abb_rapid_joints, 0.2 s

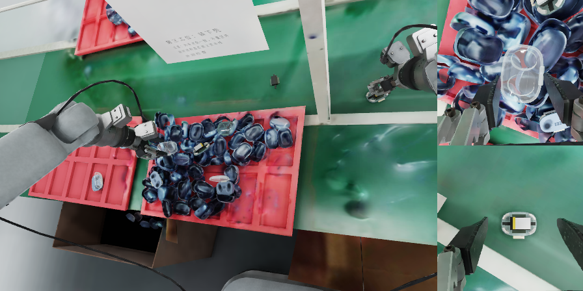R joints 55 59 -133 62 117 -23 -29, 700 -313 95, 40 23 -89, 50 -87 0, 70. L joints 99 63 -36 -93 -89 20 42, 496 292 141, 8 -10 -99, -89 -46 -2, 43. Camera 304 -200 861, 25 38 -89, 11 -93 -36
T_ROB_R: MoveAbsJ [55.2,59.3,-133.4,61.9,117.1,-22.8,-29.2], vmax, fine, tool0;
T_ROB_R: g_MoveTo 70.4;
T_ROB_L: MoveAbsJ [99.2,62.9,-36.1,-93.3,-88.6,20.5,42.4], vmax, fine, tool0;
T_ROB_L: g_MoveTo 42.7;

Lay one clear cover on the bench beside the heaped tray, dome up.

T_ROB_L: MoveAbsJ [99.0,63.1,-36.1,-93.8,-89.1,20.6,42.1], vmax, fine, tool0;
T_ROB_L: g_MoveTo 29.3;
